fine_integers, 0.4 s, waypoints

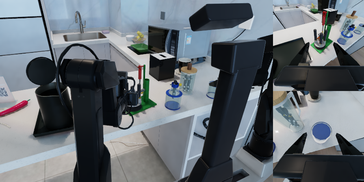R 335 -422 94, 83 -24 -50, -27 -96 0, 93. L 331 116 164, 82 -53 -21, -54 -84 0, 79. Camera -278 333 533, 80 -34 -49, -39 -92 0
33539,-42164,9374,25779,-3545,14943,9327,33075,11627,16389,21110,-6164,17059,7943

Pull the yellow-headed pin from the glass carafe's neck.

32724,-42034,11174,25738,-3567,14980,9466,33111,11701,16477,21017,-6184,17091,7950
